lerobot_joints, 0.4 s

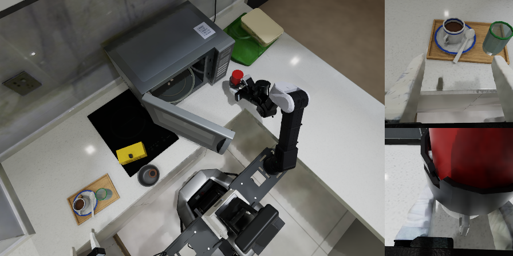R joints -26 127 -29 -72 19 -8, 426 -465 74, 92 -7 -40, -8 -100 -2, 52. L joints 42 104 -21 -49 -43 20, 304 474 153, 92 -7 -37, -8 -100 1, 69. Camera 164 69 926, 26 -23 -94, -66 -75 0
{"right_j1.pos": -25.8, "right_j2.pos": 127.1, "right_j3.pos": -29.3, "right_j4.pos": -71.8, "right_j5.pos": 19.0, "right_j6.pos": -8.4, "right_grip.pos": 51, "left_j1.pos": 42.4, "left_j2.pos": 103.7, "left_j3.pos": -21.3, "left_j4.pos": -49.0, "left_j5.pos": -43.2, "left_j6.pos": 20.3, "left_grip.pos": 68}

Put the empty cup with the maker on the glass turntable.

{"right_j1.pos": -16.0, "right_j2.pos": 122.5, "right_j3.pos": -26.6, "right_j4.pos": -72.6, "right_j5.pos": 13.8, "right_j6.pos": -5.8, "right_grip.pos": 12, "left_j1.pos": 42.4, "left_j2.pos": 103.7, "left_j3.pos": -21.3, "left_j4.pos": -49.0, "left_j5.pos": -43.2, "left_j6.pos": 20.3, "left_grip.pos": 69}
